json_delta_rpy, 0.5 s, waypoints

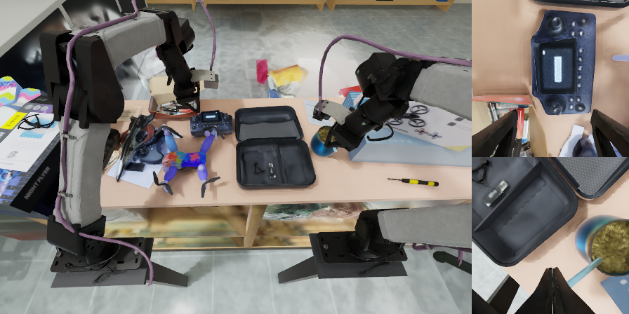R 243 -267 127, 18 23 -96, 75 -66 -2, 0. L 439 108 105, 0 -27 -96, -100 -7 2, 65. Camera -87 -1 558, 56 -2 -83, -3 -100 1

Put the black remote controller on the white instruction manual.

{"right": {"position": {"x": -0.4, "y": 0.1, "z": 0.7}, "rotation": {"roll": -0.1, "pitch": 0.0, "yaw": 0.1}, "grip": 0.01}, "left": {"position": {"x": -1.5, "y": -24.6, "z": -33.8}, "rotation": {"roll": -0.2, "pitch": -0.1, "yaw": 0.2}, "grip": 0.74}}
